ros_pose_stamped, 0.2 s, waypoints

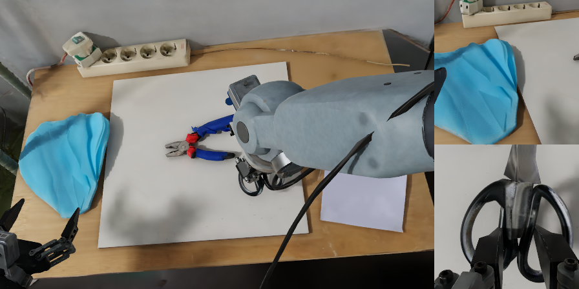R 504 -134 60, 19 12 -97, 46 -89 -2, 24. L 419 208 135, 96 -14 -26, -15 -99 0, 101. Camera 153 -189 849, 46 15 -88, 6 -99 -14
right_pose: {position: {x: 0.5043, y: -0.1343, z: 0.0596}, orientation: {x: -0.965, y: -0.236, z: -0.109, w: 0.036}}
right_gripper: {position: 0.0235}
left_pose: {position: {x: 0.4186, y: 0.2081, z: 0.1351}, orientation: {x: 0.791, y: -0.058, z: 0.607, w: 0.044}}
left_gripper: {position: 0.1014}

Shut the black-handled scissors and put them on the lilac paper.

right_pose: {position: {x: 0.4981, y: -0.1680, z: 0.0599}, orientation: {x: -0.976, y: -0.191, z: -0.102, w: 0.033}}
right_gripper: {position: 0.0086}
